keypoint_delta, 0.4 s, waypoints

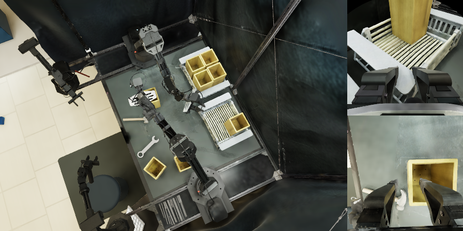R -182 1288 428, -14 91 39, 94 1 33, 39. L 178 1329 379, 83 44 -35, -39 0 -92, 20. Camera 1426, 0 97 24, 100 0 0

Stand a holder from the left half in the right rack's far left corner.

R501540500498501499507501501 L499511503500507507496507499
